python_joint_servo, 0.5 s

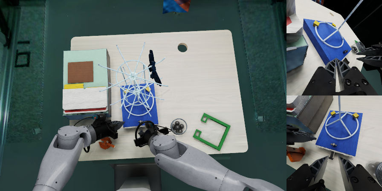R joints -91 -52 29 -101 61 25 -36, 258 -52 82, 40 26 -88, 33 -94 -13, 27. L joints 100 -71 -71 -71 -21 20 -40, 290 44 63, 32 -75 -59, -51 -65 56, 0. Camera 149 -38 1163, 23 -1 -97, -5 -100 0
right.servo_j([-1.580, -0.908, 0.515, -1.769, 1.059, 0.434, -0.630])
right.gripper.move(0.027)
left.servo_j([1.738, -1.237, -1.233, -1.242, -0.374, 0.356, -0.692])
left.gripper.move(0.000)

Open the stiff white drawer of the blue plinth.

right.servo_j([-1.564, -1.057, 0.584, -1.714, 1.223, 0.582, -0.850])
